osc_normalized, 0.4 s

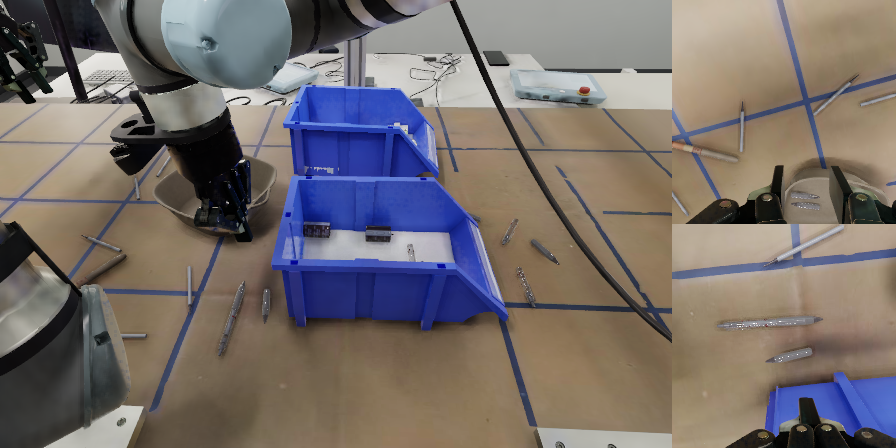R 301 133 155, 0 -13 -99, 100 -9 2, 0. L 530 522 254, 0 -23 -97, 97 -26 6, 34. Camera -68 -18 508, 74 5 -67, 5 -100 -2

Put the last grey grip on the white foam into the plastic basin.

[-0.010, 0.009, -0.009, -0.027, 0.001, 0.079, 1.00, 0.000, 0.000, 0.000, 0.000, 0.000, 0.000, 0.24]
